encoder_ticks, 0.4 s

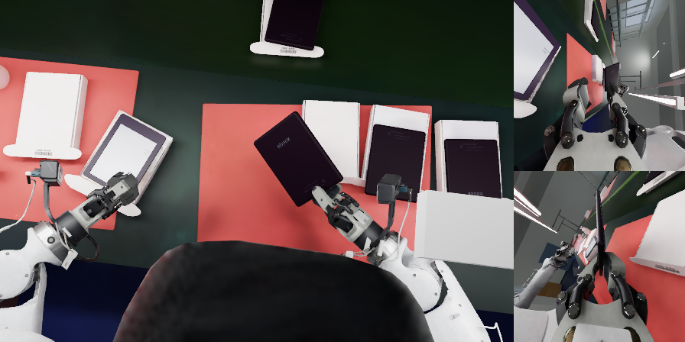R joints -108 -46 73 -110 -11 -28 10, 320 -103 136, 60 80 -6, 45 -40 -80, 9. L joints 128 -76 -113 -120 -10 -12 -51, 287 250 169, 75 -62 -23, 5 -30 95, 31. Camera 184 0 1004, 18 2 -98, 12 -99 0
817,1519,2878,793,1919,1733,2167,9,3503,1185,760,683,1929,1908,1470,31

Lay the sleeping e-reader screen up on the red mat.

793,1468,2926,782,1419,1697,1964,0,3442,1229,795,740,1898,1855,1413,32
